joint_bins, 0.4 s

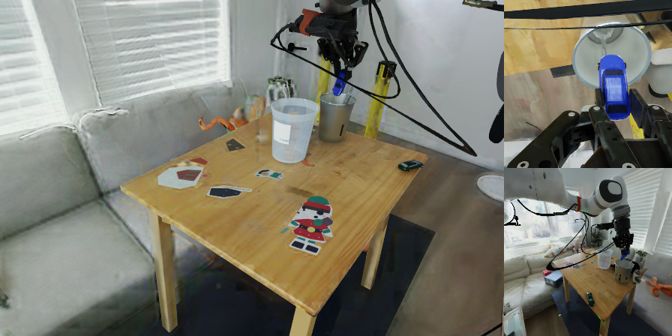R joints -7 17 -9 -78 -16 96 92, 607 -243 190, -8 -30 -95, 96 -27 0, 32. Camera 323 605 420, 48 -71 -52, -83 -56 0

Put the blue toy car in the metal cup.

129 128 127 127 128 128 128 0
